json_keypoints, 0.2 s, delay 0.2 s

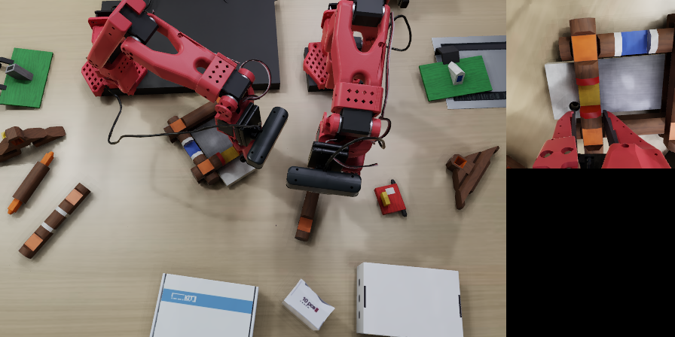R 131 25 25, 1 -2 -100, -89 -46 0, 29. L 199 160 59, 0 0 -100, -31 -95 0, 31. Camera 408 37 641, -36 1 -93, 4 100 -1
{"right": {"points": [130.0, 26.7, 144.7, 152.7, 36.1, 24.7, 109.1, 13.7, 24.7]}, "left": {"points": [199.4, 159.4, 178.8, 191.2, 135.9, 58.8, 206.7, 184.0, 58.9]}}

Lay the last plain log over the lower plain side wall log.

{"right": {"points": [130.0, 26.8, 144.7, 152.8, 36.1, 24.7, 109.0, 13.6, 24.7]}, "left": {"points": [216.4, 132.1, 157.3, 206.9, 107.1, 37.2, 223.4, 158.4, 37.4]}}
